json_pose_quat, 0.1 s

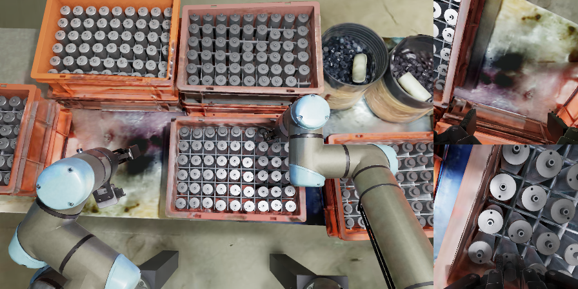R 513 -157 111, 11 5 -99, -37 93 0, 17. L 404 296 264, 33 12 -94, -33 94 0, 88. Camera 268 11 1013, 22 3 -97, 2 -100 -2
{"right": {"position": [0.513, -0.157, 0.111], "rotation": [0.059, -0.187, 0.981, 0.013], "gripper": 0.017}, "left": {"position": [0.404, 0.296, 0.264], "rotation": [0.173, -0.165, 0.971, 0.030], "gripper": 0.088}}

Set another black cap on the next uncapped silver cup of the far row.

{"right": {"position": [0.513, -0.157, 0.099], "rotation": [0.057, -0.187, 0.981, 0.013], "gripper": 0.000}, "left": {"gripper": 0.087}}
